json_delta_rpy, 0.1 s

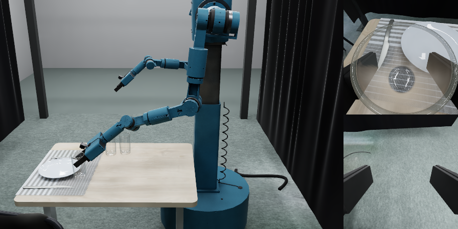R 587 -416 199, 73 -2 -68, -4 -100 -1, 72. L 633 486 103, 77 12 -62, 14 -99 -1, 64. Base. Camera 171 1963 875, 2 -94 -34, -100 -2 0

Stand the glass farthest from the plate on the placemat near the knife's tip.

{"left": {"position": {"x": 0.4, "y": -0.3, "z": -0.8}, "rotation": {"roll": 0.0, "pitch": -0.2, "yaw": 0.0}, "grip": 0.82}}
